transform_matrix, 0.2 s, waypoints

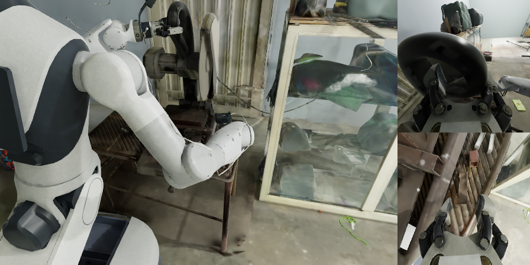R 428 -466 56, 72 27 -64, 36 -93 1, 57. L 469 -269 540, 35 -93 9, -93 -36 -11, 85. Camera -541 -567 749, 81 18 -55, 22 -98 -1
right matrix: 0.598 0.357 0.718 0.428 0.233 -0.934 0.271 -0.466 0.767 0.005 -0.642 0.056; gripper: 0.057
left matrix: -0.139 -0.927 0.349 0.469 0.046 -0.358 -0.933 -0.269 0.989 -0.114 0.093 0.540; gripper: 0.085

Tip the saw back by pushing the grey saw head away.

right matrix: 0.598 0.355 0.718 0.430 0.229 -0.935 0.271 -0.462 0.768 0.002 -0.640 0.046; gripper: 0.056
left matrix: -0.133 -0.928 0.349 0.477 0.048 -0.358 -0.933 -0.269 0.990 -0.107 0.092 0.544; gripper: 0.084
